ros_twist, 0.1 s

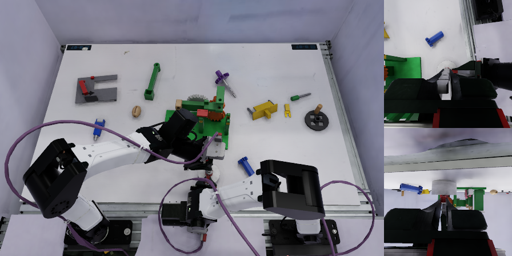R 148 -24 50, 59 -10 -80, 18 98 1, 11. L 181 -33 105, -12 -78 -61, -99 16 -1, 13. Camera -155 3 955, 48 2 -88, 0 -100 -2

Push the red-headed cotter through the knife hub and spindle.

right_twist: {linear: {x: -0.009, y: 0.002, z: 0.000}, angular: {x: 0.02, y: 0.04, z: 0.04}}
right_gripper: {position: 0.000}
left_twist: {linear: {x: 0.014, y: -0.004, z: 0.004}, angular: {x: 0.00, y: -0.05, z: 0.02}}
left_gripper: {position: 0.000}
